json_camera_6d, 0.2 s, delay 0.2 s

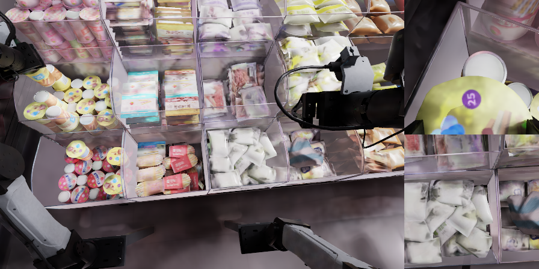R 258 -53 415, -8 -10 99, 100 -4 8, 98. L -543 -218 583, -35 -17 92, 86 -45 24, 61. Camera 705, 4 -40 -92
{"right": {"position": [0.258, -0.053, 0.415], "rotation": [-0.028, -0.994, -0.106, 0.996, -0.036, 0.076], "gripper": 0.098}, "left": {"position": [-0.543, -0.218, 0.583], "rotation": [-0.370, -0.879, -0.301, 0.863, -0.445, 0.240], "gripper": 0.061}}

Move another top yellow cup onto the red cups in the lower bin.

{"right": {"position": [0.258, -0.054, 0.414], "rotation": [-0.028, -0.994, -0.108, 0.996, -0.036, 0.076], "gripper": 0.098}, "left": {"position": [-0.546, -0.222, 0.559], "rotation": [-0.349, -0.878, -0.329, 0.874, -0.431, 0.223], "gripper": 0.050}}
